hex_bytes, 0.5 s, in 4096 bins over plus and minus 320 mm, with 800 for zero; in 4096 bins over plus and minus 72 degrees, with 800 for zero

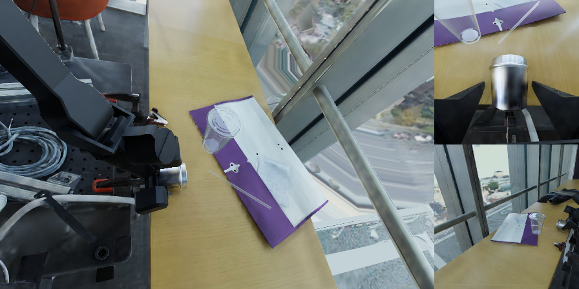R 37 478 216, 59 79 14, 22 1 -98, 86. Camera 518, 28 79 55, 94 -33 0

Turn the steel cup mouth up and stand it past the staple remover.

8117FF8127F95B3802000
